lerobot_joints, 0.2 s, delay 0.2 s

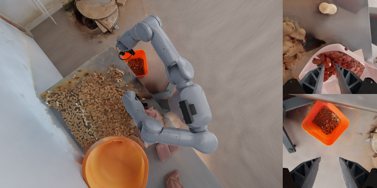R joints 44 -27 -111 -87 75 26 23, 215 -560 35, -12 -14 -98, 50 -86 6, 32. L joints -6 -117 55 -66 -68 51 -62, 260 -37 48, -25 43 -87, -92 17 36, 19. Camera 248 -114 1255, -1 -4 -100, -95 30 0
{"right_j1.pos": 44.3, "right_j2.pos": -26.8, "right_j3.pos": -110.6, "right_j4.pos": -87.0, "right_j5.pos": 75.2, "right_j6.pos": 25.9, "right_j7.pos": 23.1, "right_grip.pos": 39, "left_j1.pos": -6.1, "left_j2.pos": -117.1, "left_j3.pos": 54.6, "left_j4.pos": -66.0, "left_j5.pos": -67.9, "left_j6.pos": 50.6, "left_j7.pos": -62.2, "left_grip.pos": 23}

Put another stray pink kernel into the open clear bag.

{"right_j1.pos": 44.3, "right_j2.pos": -26.8, "right_j3.pos": -110.6, "right_j4.pos": -87.0, "right_j5.pos": 75.2, "right_j6.pos": 25.9, "right_j7.pos": 23.1, "right_grip.pos": 41, "left_j1.pos": -12.1, "left_j2.pos": -117.0, "left_j3.pos": 51.3, "left_j4.pos": -68.3, "left_j5.pos": -68.7, "left_j6.pos": 51.5, "left_j7.pos": -63.7, "left_grip.pos": 24}
